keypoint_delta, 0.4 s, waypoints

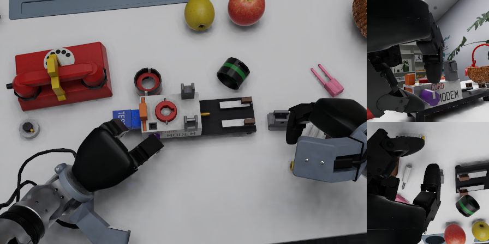R 187 698 204, -33 91 -25, -40 10 91, 28, tips 4 66 127, 3 101 122, -41 42 60. L -60 716 207, 46 71 52, -75 63 -19, 28, tips 5 -65 119, 1 -107 125, -40 -49 61. Camera 776, 0 94 34, 100 0 0

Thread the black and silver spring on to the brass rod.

R531525464489512538522507555t500500500i500499500 L473453456511507480510493497t500499500i500501500
